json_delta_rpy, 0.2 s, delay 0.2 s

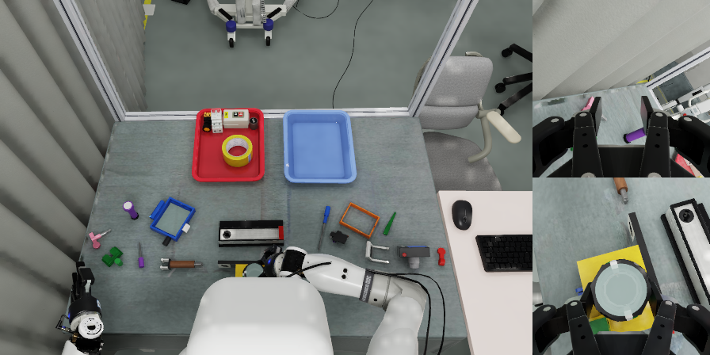R 334 6 114, 13 49 -86, 96 -27 0, 63. L 324 500 165, 87 43 -25, 45 -46 77, 43. Camera -14 -23 1292, 49 0 -87, 1 -100 0

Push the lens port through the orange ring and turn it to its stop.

{"right": {"position": {"x": 0.3, "y": 0.0, "z": -2.8}, "grip": 0.25}, "left": {"grip": 0.48}}
